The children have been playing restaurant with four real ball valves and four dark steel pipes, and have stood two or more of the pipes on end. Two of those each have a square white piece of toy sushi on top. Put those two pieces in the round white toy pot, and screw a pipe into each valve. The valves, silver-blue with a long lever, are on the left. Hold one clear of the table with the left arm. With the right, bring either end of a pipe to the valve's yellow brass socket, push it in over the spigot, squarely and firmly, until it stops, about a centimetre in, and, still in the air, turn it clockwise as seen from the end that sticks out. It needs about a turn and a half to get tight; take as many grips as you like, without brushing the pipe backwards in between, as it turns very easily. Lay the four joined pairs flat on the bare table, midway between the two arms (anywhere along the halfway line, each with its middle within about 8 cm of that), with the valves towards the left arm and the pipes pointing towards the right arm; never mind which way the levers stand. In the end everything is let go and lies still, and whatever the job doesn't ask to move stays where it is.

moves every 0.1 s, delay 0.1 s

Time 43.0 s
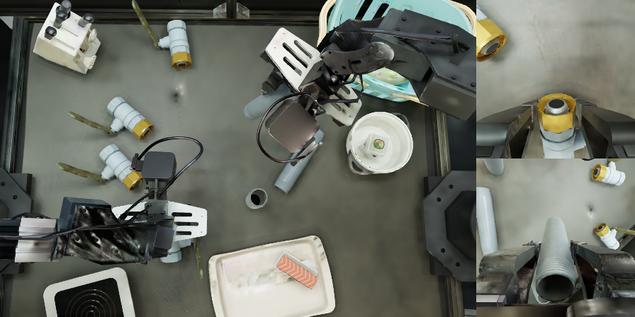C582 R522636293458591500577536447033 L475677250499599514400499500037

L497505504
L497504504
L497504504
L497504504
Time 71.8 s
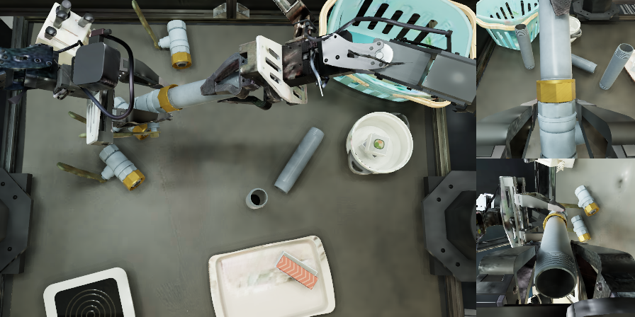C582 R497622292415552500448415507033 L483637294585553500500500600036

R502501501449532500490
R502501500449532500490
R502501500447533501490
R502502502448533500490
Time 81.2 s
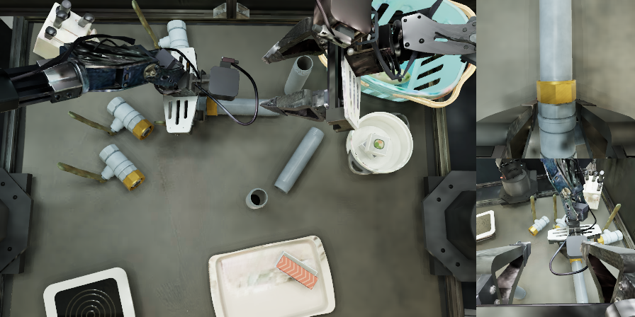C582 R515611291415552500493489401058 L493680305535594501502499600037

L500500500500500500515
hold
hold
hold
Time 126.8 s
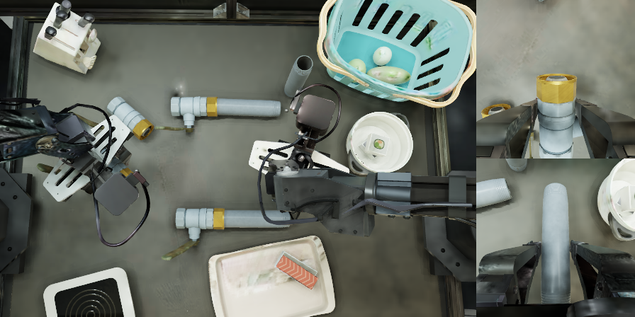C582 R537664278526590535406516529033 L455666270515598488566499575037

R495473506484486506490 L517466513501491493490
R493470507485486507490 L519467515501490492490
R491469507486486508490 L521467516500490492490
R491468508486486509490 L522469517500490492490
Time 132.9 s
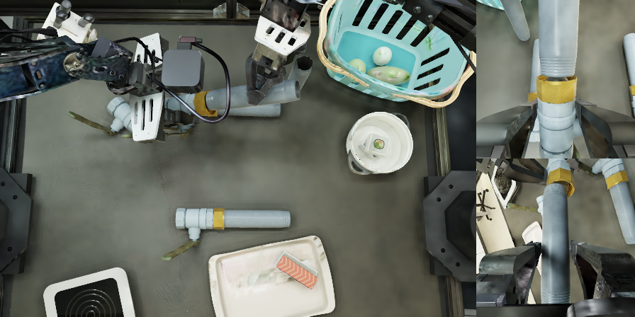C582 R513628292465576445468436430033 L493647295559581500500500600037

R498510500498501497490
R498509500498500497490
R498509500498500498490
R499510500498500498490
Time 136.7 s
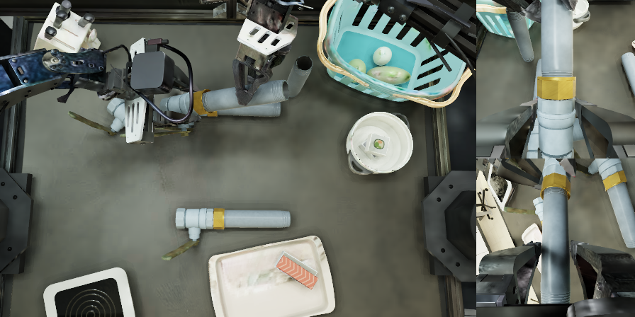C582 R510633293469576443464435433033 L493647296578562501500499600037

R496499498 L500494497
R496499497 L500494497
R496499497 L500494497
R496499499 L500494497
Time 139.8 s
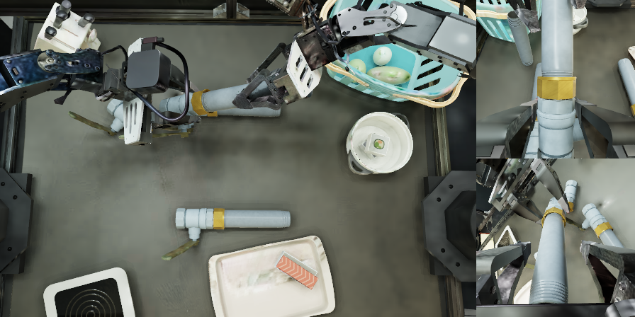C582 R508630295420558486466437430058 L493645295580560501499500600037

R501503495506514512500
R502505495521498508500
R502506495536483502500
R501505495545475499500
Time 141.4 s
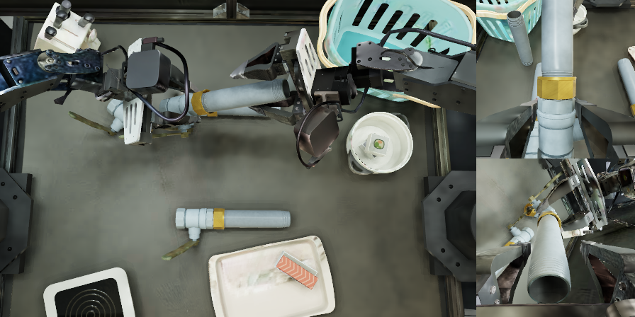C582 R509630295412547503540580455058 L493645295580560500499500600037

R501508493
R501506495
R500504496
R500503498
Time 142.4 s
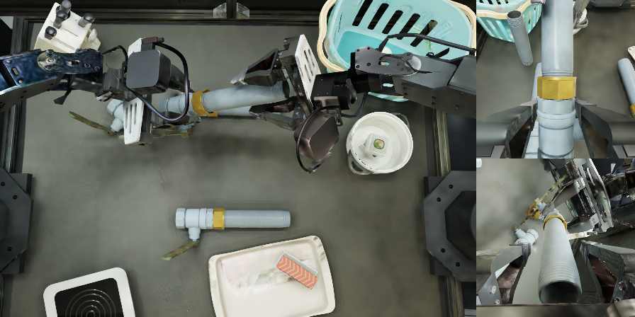C582 R509632293412548502542578454058 L493645295580560500499500600037

R505498501499500497460
R504497502500500498460
R503497503502499499468 L500499502
R502498503502500499468 L499499502
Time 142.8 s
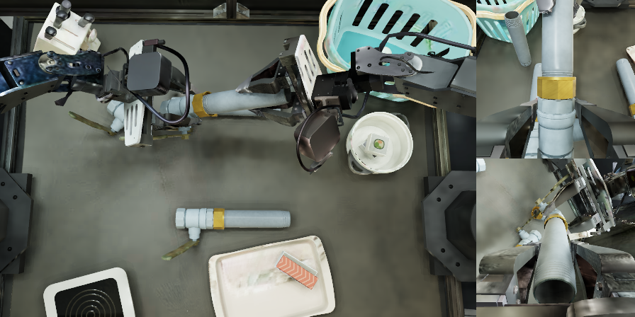C582 R510632292413549500543576452033 L494645294580560500500501600037

R502499503502500499468 L499499503
R502499503483511500490 L499500503
R502498504464522500490 L499501503
R502499504453528500490 L499500503
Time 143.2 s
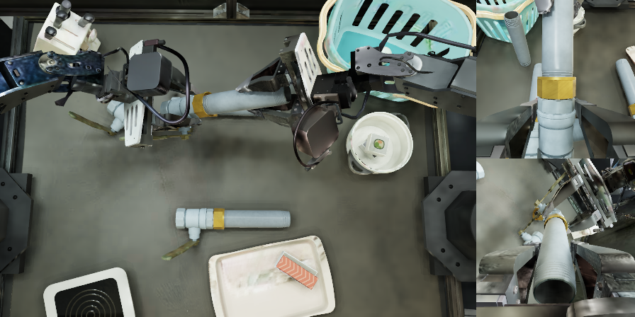C582 R510632292413550500541572445033 L494645294580560500500501600037

R501499504452529500490 L499500503
R501499504452529500490 L498500504
R501500505452529500490 L498500504
R501500504451529501490 L499500503
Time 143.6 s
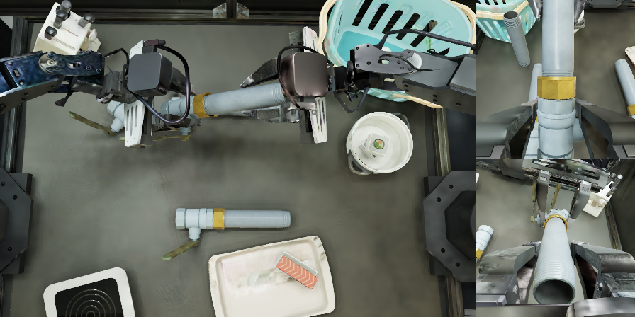C582 R509631291414550500507512401033 L494645294580560499500501600037

R501499505451529501490 L499500503
R501499504451529500490 L499500503
R502499504452529500490 L499500502
R502498504452529501490
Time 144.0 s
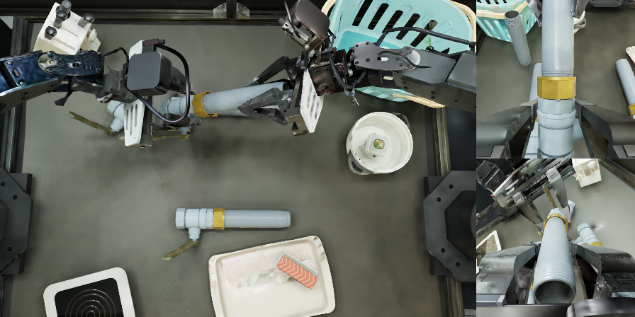C582 R509631292414550500470449420033 L494646294580560500499501600037

R501498504452529501490
R502499504452529500490
R502498505452529501490
R503499504452529501490
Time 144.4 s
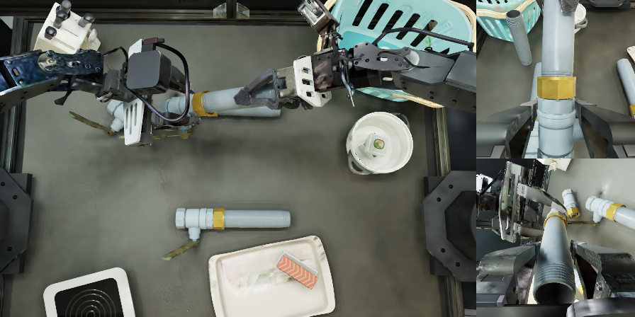C582 R508630293414550500450415483033 L493646295580560500499501600037

R503499505452530500490
R503499505452530500490
R503500505453529500490
R504500504453529500490
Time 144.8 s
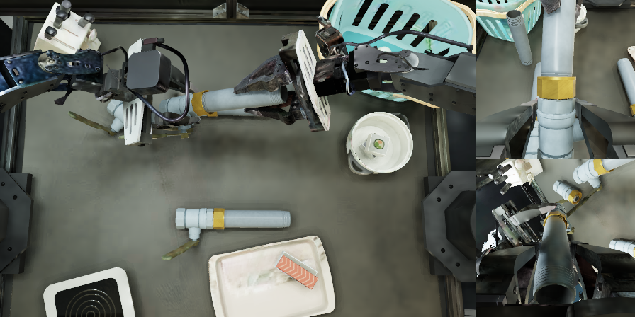C582 R508630293413550499457425550033 L493646295580560500499501600037

R504501504453529500490
R504501503453529499490
R504500503453529500490
R504501502453528499490
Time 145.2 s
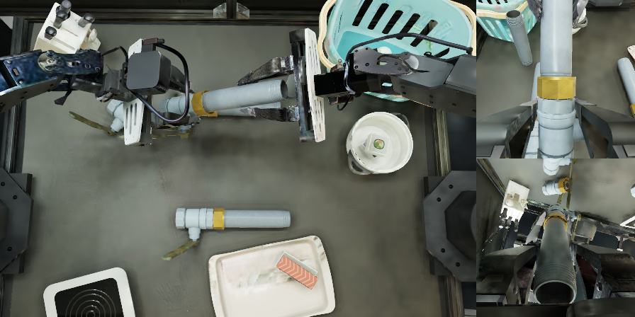C582 R508631294413549500486476596033 L493646295580560500499500600037

R504500502453528500490
R503499502453528500490
R503499502453529500490
R502498501453529500490
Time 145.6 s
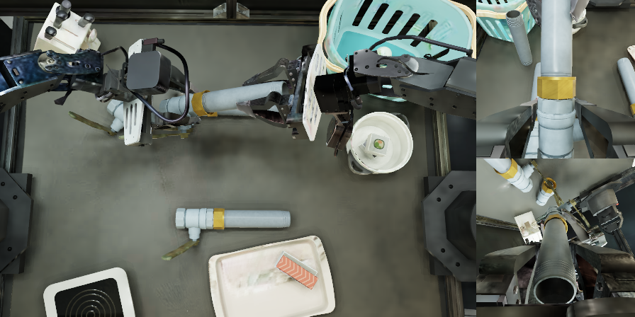C582 R509632294413549500527547584033 L493646295580560500500500600037

R502499503452529500490
R502498504452529500490
R502498503452529500490
R501498503470519500490
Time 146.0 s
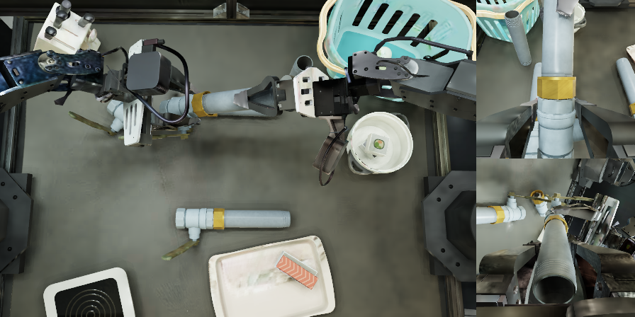C582 R509632292413550500548584524033 L493646295580560500500501600037

R502499504489507500490
R502500504
R502499504
R502499504
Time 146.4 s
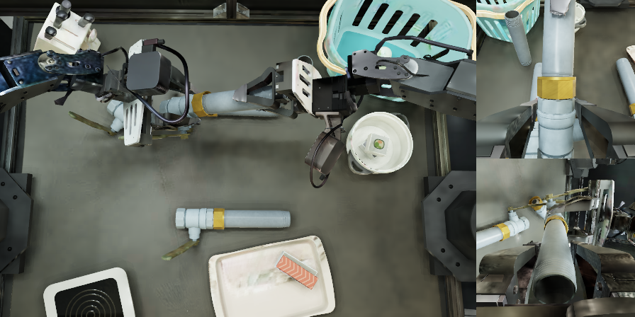C582 R509632292413550500550587503033 L493646295580560500500501600037

R502499504
R502499504
R502499504
R502499504
R502499504
R502499504
R502499504
R502499504
R502499504
R502499504
R502499504
R502498504
R502499504501501500527
R502499504501501500527
R502499504501501500522
R501499503500500500505 L502499495
R500499502 L503499493
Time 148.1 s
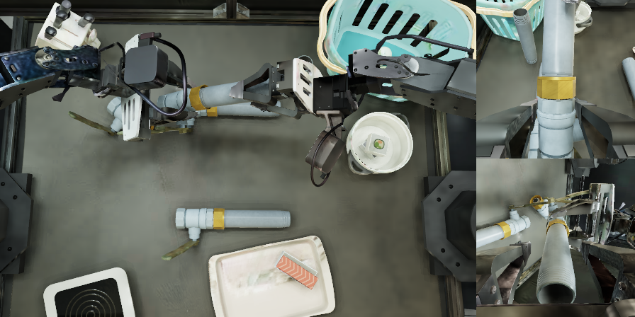C582 R510633293414550500550586504058 L492646297580560502497500600037

R499497501 L504500492
R499498500 L503500493
R499498500519490500500 L502499495
R499498500538479500500 L501499498
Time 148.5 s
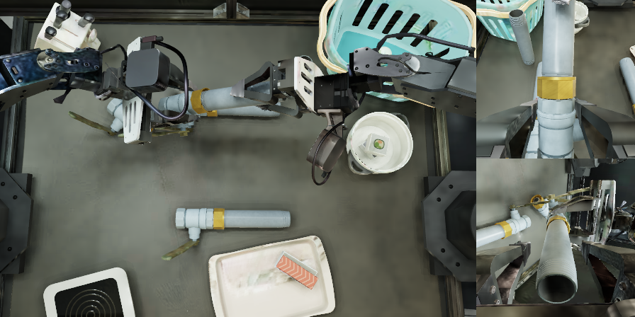C582 R510633293414550500550586507058 L493646296580560501499500600037

R500498500548473500500
R500499497549471500500
R501500497550471499500
R501500497550471499500
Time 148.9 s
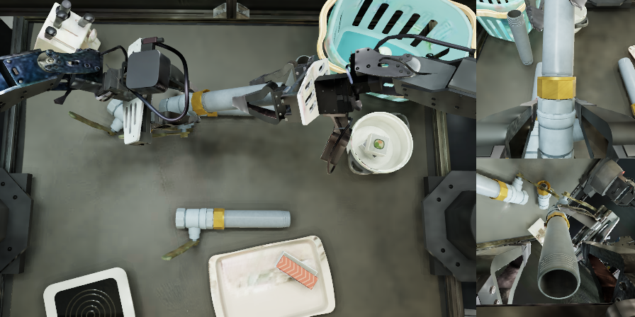C582 R510632295413550502537562569058 L493646295580560501499500600037

R501501497550471499500
R501500498550471499500
R502500499550471499500
R502501498550471498500
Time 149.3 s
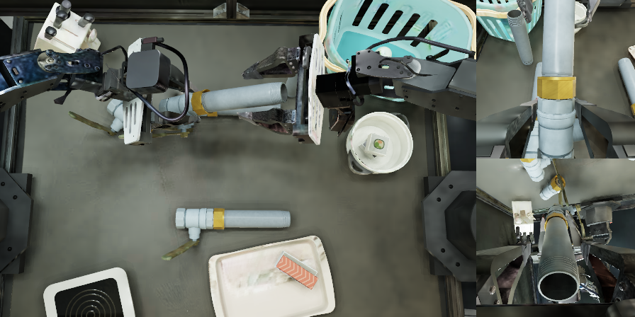C582 R509631294413549502504504600058 L493646295580560501499500600037

R502502499550471498500
R502501499551471498500
R502501500552471498500
R501502499552471498500
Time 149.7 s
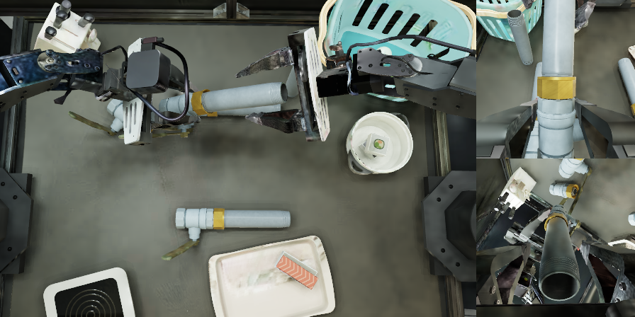C582 R509631294413549502474450583058 L493646295580560501499500600037

R501502499551471498500
R501502500551471497500
R501501501551471497500
R501501501552471497500
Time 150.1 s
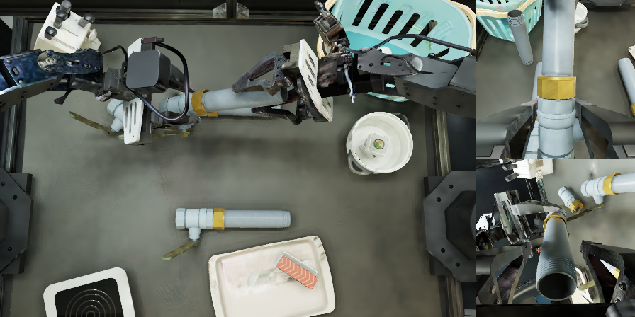C582 R509631293413550503451414513058 L493646295580560501499501600037

R500499502553471498500
R499497502553471498500
R499496501553470498500
R499495501553470498500
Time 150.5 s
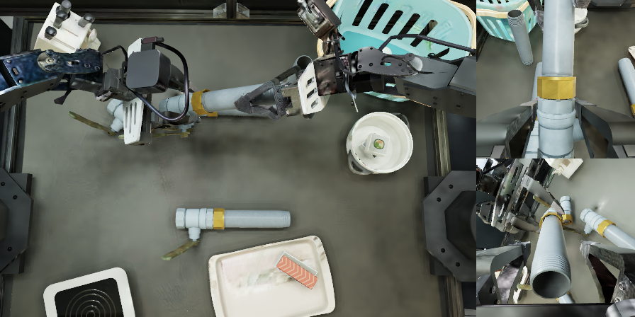C582 R510632293414550504455427449058 L493646295580560501499501600037

R498494501553470498500
R498492500552470499500
R497493498533481500500
R497493497514492501500
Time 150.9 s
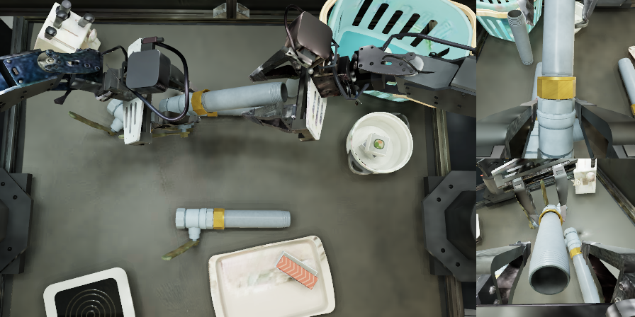C582 R511632293414550505484484403058 L493646295580560501499501600037

R497494497504497501500
R496495496503498501500
R497495496502498501500
R497495496
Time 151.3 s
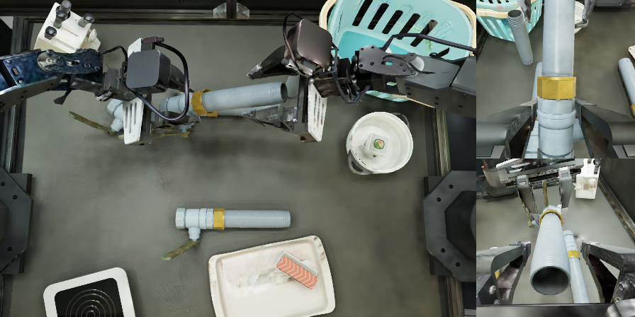C582 R510632293414550506488490401058 L493646295580560501499500600037

R498496498
R498496498
R498497499
hold
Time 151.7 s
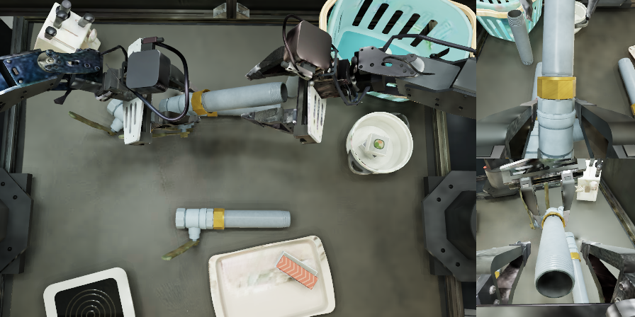C582 R510631293413549505489491401058 L493646295580560501499500600037

hold
hold
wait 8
R500503499500499500460
R499504499499498501460
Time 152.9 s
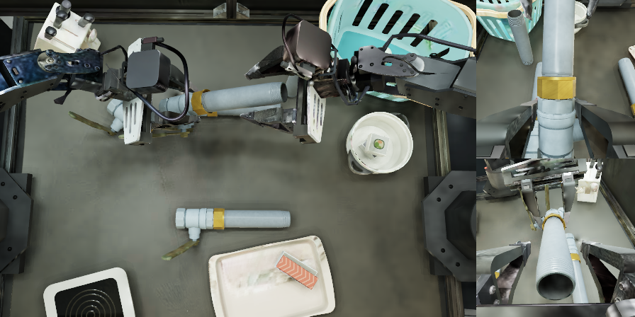C582 R510631293413549505489492401052 L493646295580560501499500600037

R499504499499498501460
R499504499499499500468
R500505499498500499468
R499504499499500500468
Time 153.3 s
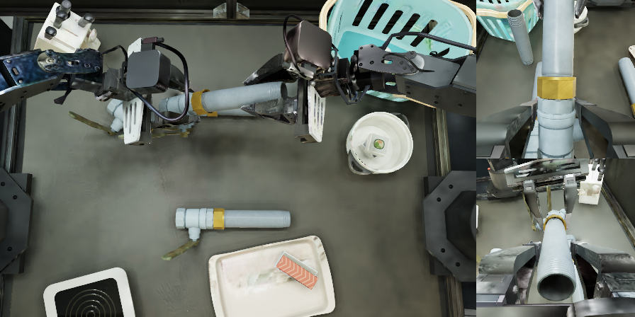C582 R510630293412548504491492401033 L493646295580560501499500600037

R500505499480511500490
R499505499460522501490
R499505499449527501490
R500505499449528501490
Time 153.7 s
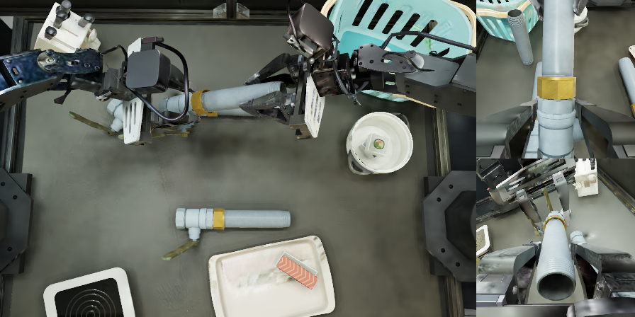C582 R509630293412548504475462411033 L493646296580560501499500600037

R500505498448528501490
R500504498449528501490
R500504498449528502490
R499505497449528502490
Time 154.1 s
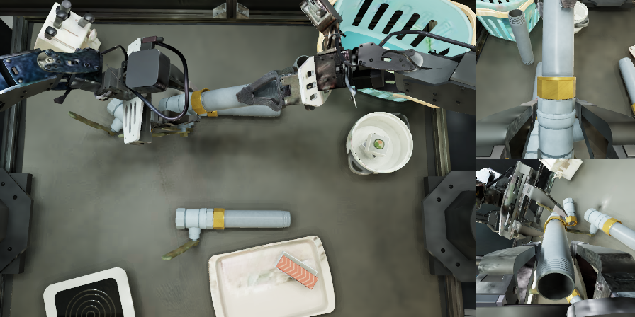C582 R509630294412548504455421459033 L493646296580560501499500600037

R499504496448528502490
R499503496448528502490
R499503496449527502490 L501501498
R499503496449527502490 L501500498
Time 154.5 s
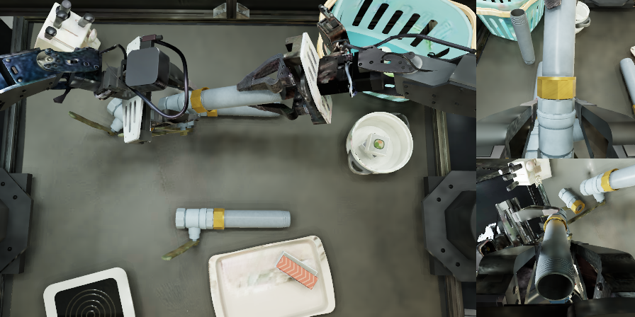C582 R509631295412548504458420543033 L493646296580560501498501600037

R499503496449528502490 L501500497
R500504497449528501490 L501500497
R501505497449528501490 L501501497
R501505498449528501490 L502500497
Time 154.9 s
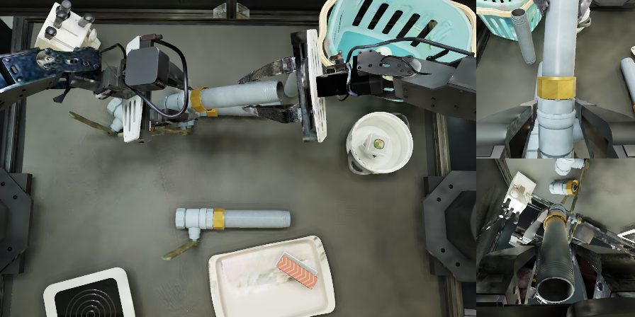C582 R509631295412547503486468594033 L493646297580560502498500600037

R501505496449528501490 L502500497
R501505496449528501490 L502499497
R501505496449527500490 L501500497
R501505496449527500490 L501501497
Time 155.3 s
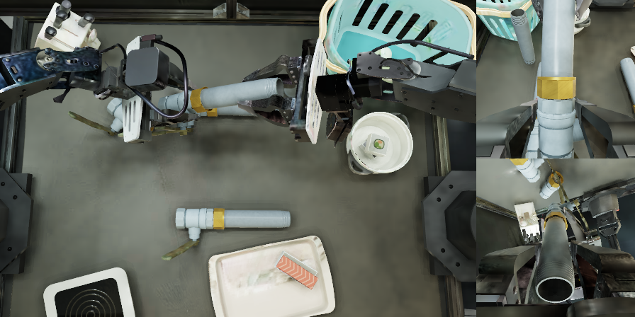C582 R509632295412547504521533592033 L493646296580560501498501600037

R500505497467518500490
R500505499486508500490 L499500502
R500505499495503499490 L498501503
R500505499496502499490 L498501503
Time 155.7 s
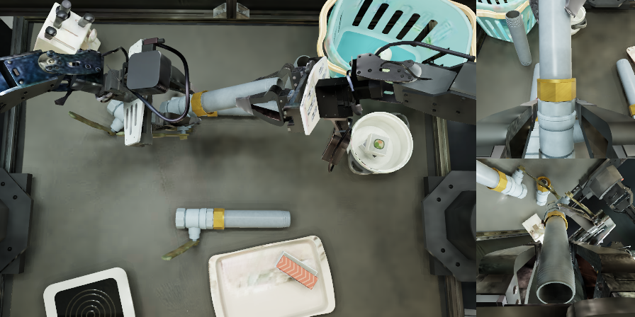C582 R509632294412547503535560572033 L494646295580560500499501600037

R501506499496502499490 L498500504
R501506499496502499490 L499500503
R501506499497502499490 L499500503
R500504499 L499501502
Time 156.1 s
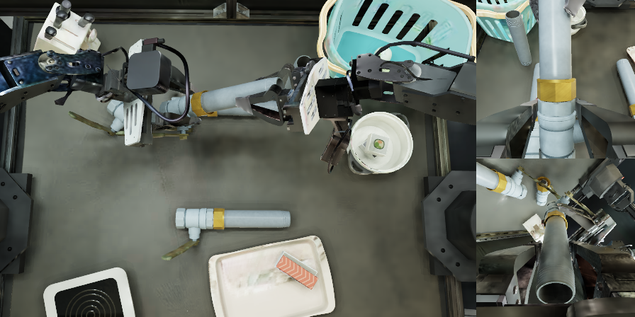C582 R509632294412547503536562570033 L494646295580560500499501600037

R501504499 L499500502
R501503498 L499500502
R501504499
R501504499
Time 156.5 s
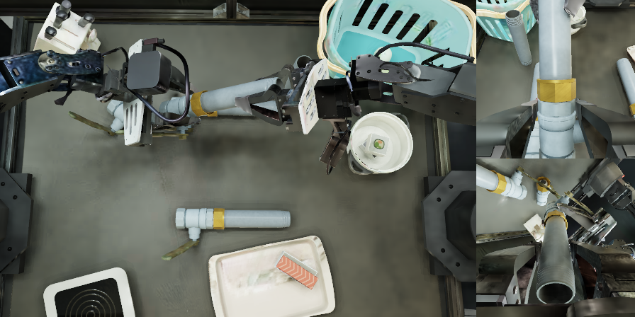C582 R509632294412547504537563569033 L493646295580560500499501600037

R501503500
R501503500
R501503500
R501503500
hold
R501501500500499500527
R501501500500499500527
R500500500501499500522
